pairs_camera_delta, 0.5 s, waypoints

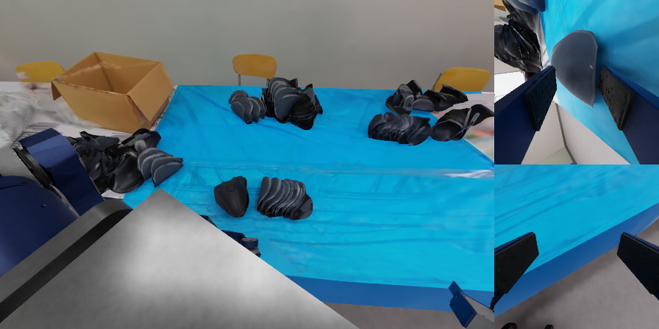R 614 362 638, 41 -4 91, 83 43 -36, 86. L -231 240 867, -78 5 62, 45 73 51, 43. Base. Head 35 49. Camera 855, -1 -66 -75

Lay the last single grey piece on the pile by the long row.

R: position x=+0 y=+0 z=+0 | L: position x=-6 y=+0 z=+5 rotation rx=+0.1 ry=+0.1 rz=+0.0 grip=-6 | base forward=+0 left=+0 turn_left=+0.0 | head pan=-0.2 tilt=+0.0
